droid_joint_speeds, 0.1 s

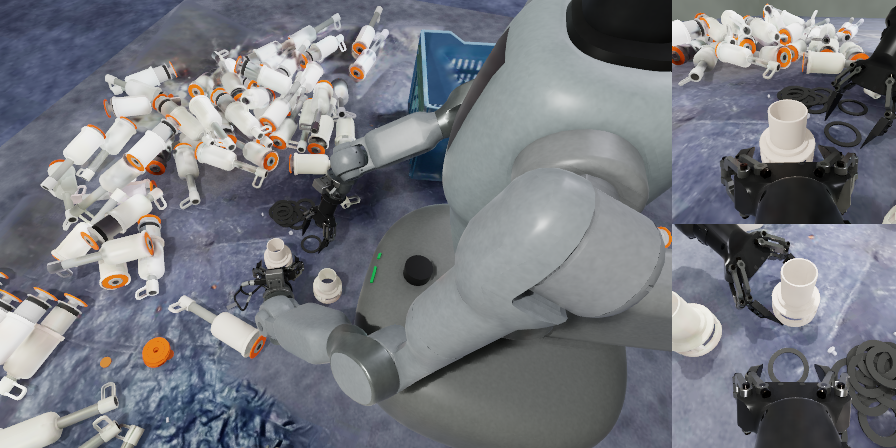R joints -47 61 -11 69 -3 -26 -35, 423 -136 11, 24 40 -88, 86 -50 1, 81. L joints 40 -81 7 -35 -3 -15 31, 491 -43 17, 43 -73 -53, -86 -51 0, 97. Camera 120 460 1028, 21 -55 -81, -94 -35 0

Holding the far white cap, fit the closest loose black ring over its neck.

[0.03, 0.00, -0.02, -0.01, 0.01, -0.04, -0.04, 0.50, 0.02, 0.01, 0.00, -0.04, 0.00, 0.03, -0.03, 0.28]
